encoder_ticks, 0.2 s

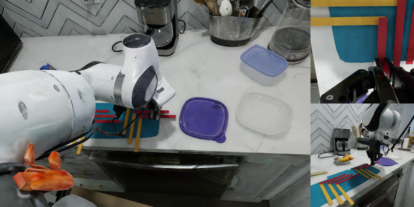R joints -17 -19 17 -151 6 134 75, 413 -7 33, 1 -2 -100, 98 17 1, 11. Camera 27 -191 702, 53 25 -81, 26 -96 -12
1852,1833,2239,336,2119,3572,2897,11

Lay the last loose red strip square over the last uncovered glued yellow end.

1852,1857,2238,333,2125,3589,2892,0
